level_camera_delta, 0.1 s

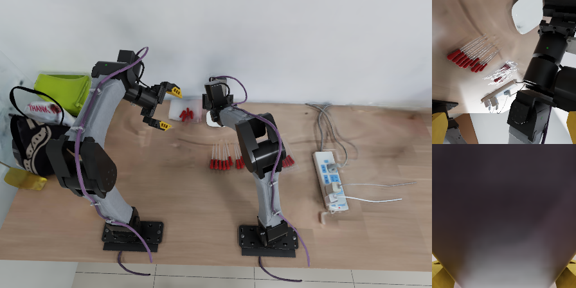R 23 784 625, 0 61 79, 100 0 0, 72. L -129 619 442, 68 73 10, 32 -41 85, 92. Camera 842, 2 89 46, 100 -2 0

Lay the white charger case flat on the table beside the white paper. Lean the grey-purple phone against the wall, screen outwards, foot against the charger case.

R504501501500502499481 L500500500500500500501
